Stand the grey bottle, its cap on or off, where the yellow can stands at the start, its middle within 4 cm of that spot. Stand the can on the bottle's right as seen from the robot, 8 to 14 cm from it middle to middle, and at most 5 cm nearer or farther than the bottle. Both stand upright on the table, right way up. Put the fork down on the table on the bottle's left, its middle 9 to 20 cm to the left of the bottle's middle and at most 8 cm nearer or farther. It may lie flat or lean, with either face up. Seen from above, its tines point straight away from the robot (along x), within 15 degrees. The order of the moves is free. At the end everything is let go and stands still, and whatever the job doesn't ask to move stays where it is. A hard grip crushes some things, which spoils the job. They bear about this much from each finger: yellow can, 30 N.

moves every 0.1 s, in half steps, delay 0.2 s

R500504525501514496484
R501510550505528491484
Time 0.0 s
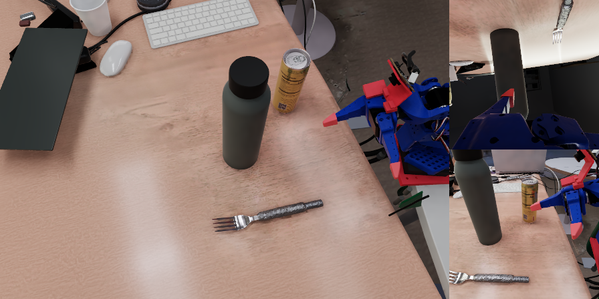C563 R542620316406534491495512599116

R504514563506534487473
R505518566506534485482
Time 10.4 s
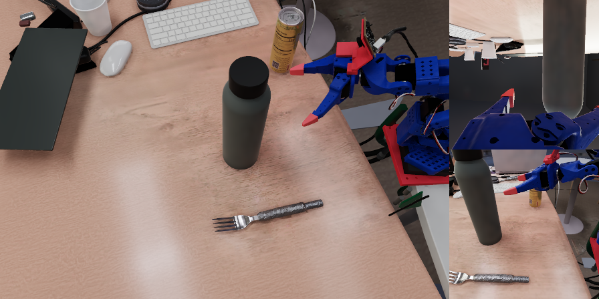C563 R527611335405524520521501598090

R491492481501492504500
R493494481501492504500
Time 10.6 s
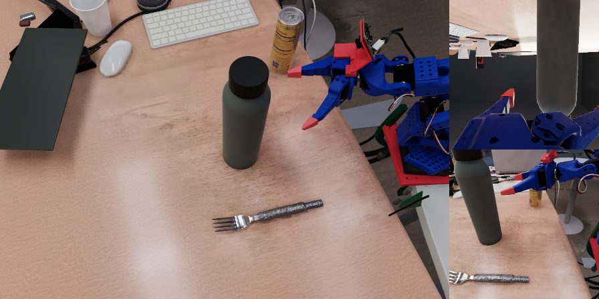C563 R526610334404523518518501598090

R493494481501492504500
R492492483501492504500
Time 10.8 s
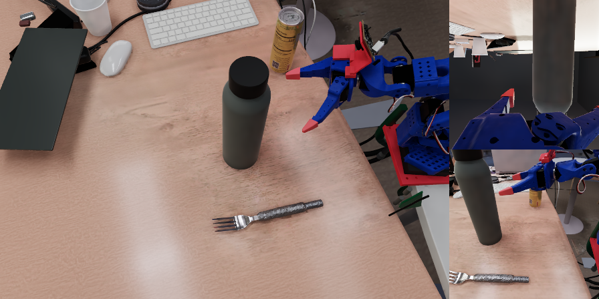C563 R525610332404522516516500599090

R493494486501494502500
R496496491
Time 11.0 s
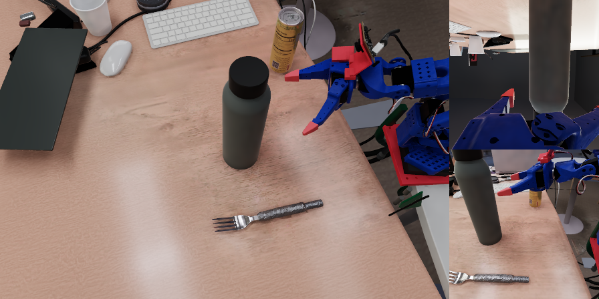C563 R524610331403521514514500599090

R498498493
R497496495
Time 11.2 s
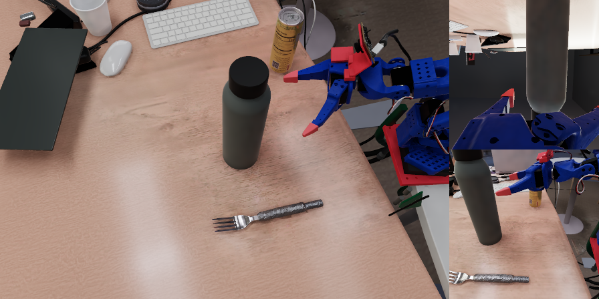C563 R524609331403521513513500599090

R499498496
R499498496
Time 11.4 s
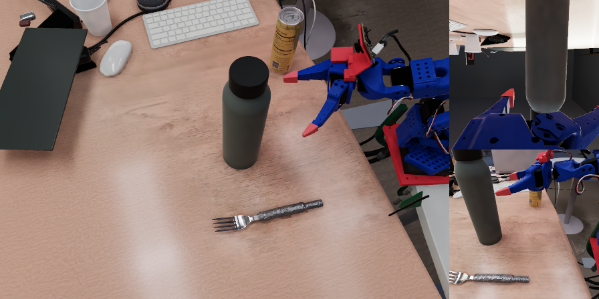C563 R524609331403520513513500599090

R499498496
R499500496
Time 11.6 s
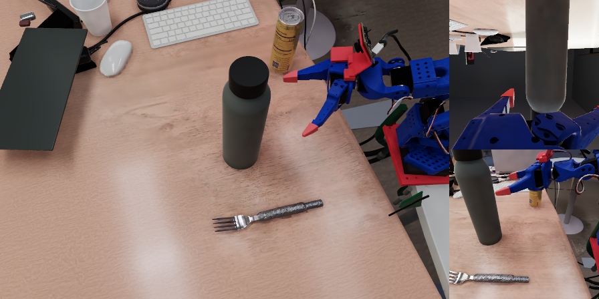C563 R524609330403520513513500599090

hold
hold
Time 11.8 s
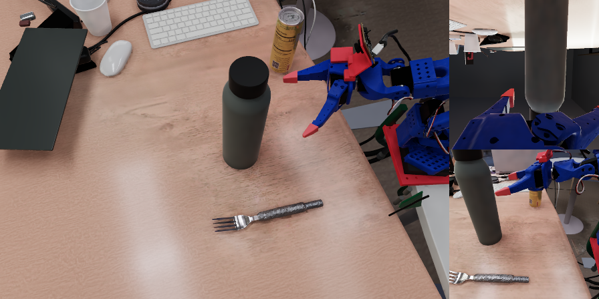C563 R524609330403520512513500599090

hold
R475498500
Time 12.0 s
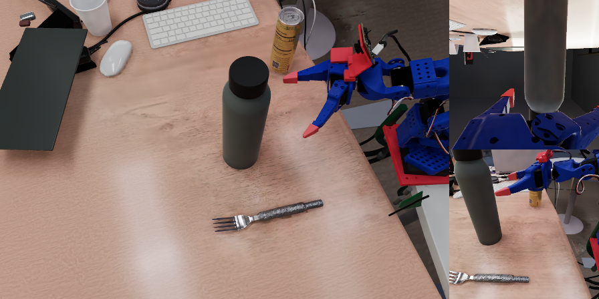C563 R524609330403520512513500599090

R451498499500498500500
R438494500
R436492499499498502500
